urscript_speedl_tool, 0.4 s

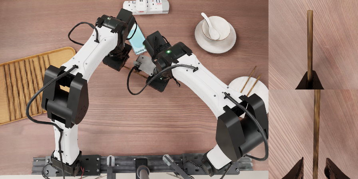R 70 786 275, -14 99 6, 49 2 87, 22. L -66 804 353, 0 100 -2, 49 2 87, 4. Camera 889, -1 95 30, 100 1 0

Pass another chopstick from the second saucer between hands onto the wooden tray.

speedl(in_tool([-0.124, 0.001, -0.033, -0.08, 0.05, 0.46]), a=5) # right
rq_move(193) # right
speedl(in_tool([0.094, -0.015, 0.002, 0.00, 0.01, 0.13]), a=5) # left
rq_move(255) # left
